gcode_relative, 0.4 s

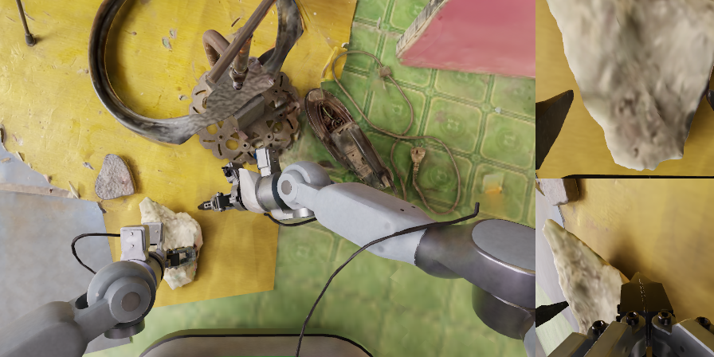R 317 133 41, -13 75 -64, 11 -64 -76, 0. L 222 205 53, 14 1 -99, 5 -100 0, 100. Camera 298 3 909, 10 -3 -99, 0 -100 3

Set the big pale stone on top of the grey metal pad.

T2 G91 G1 X1.2 Y0.3 Z-10.7 A0.0 B0.0 C0.0 S101.4
